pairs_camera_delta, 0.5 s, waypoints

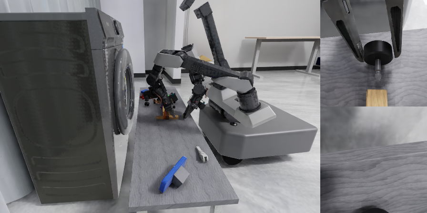R 149 52 1051, -50 85 15, 4 20 -98, 33. L 79 48 1049, 48 77 42, 3 46 -89, 32. Camera 770, -1 -93 -37

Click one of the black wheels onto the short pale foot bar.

R: grip=-33 | L: position x=+3 y=+4 z=+2 rotation rx=-0.1 ry=+0.1 rz=-0.2 grip=-4
